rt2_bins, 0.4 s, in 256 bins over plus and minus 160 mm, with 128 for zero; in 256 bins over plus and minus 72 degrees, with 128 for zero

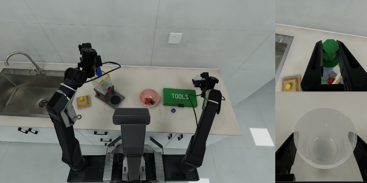R 586 -510 58, 88 4 -47, 4 -100 -1, 70. L 483 230 403, 90 14 -42, 15 -99 1, 20. Camera -95 -14 981, 52 -1 -85, 0 -100 1

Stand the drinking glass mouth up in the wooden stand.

0 126 127 150 128 128 128 186 147 157 131 129 121 110 255
